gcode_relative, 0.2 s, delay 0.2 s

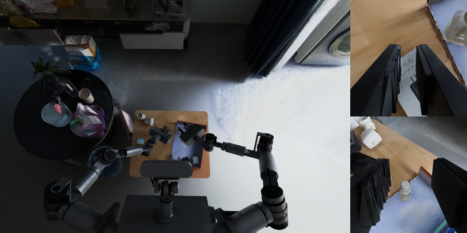R 493 -82 174, 61 48 -63, 64 -77 3, 40. L 505 31 54, 51 -28 -81, -50 -87 -1, 14. Camera 63 -20 1529, 35 -1 -94, 2 -100 1

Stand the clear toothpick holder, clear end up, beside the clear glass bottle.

T1 G91 G1 X0.0 Y0.0 Z0.0 A0.0 B0.0 C0.0 S38.0
T2 G91 G1 X-1.0 Y0.1 Z-3.4 A0.0 B0.0 C0.0 S14.2
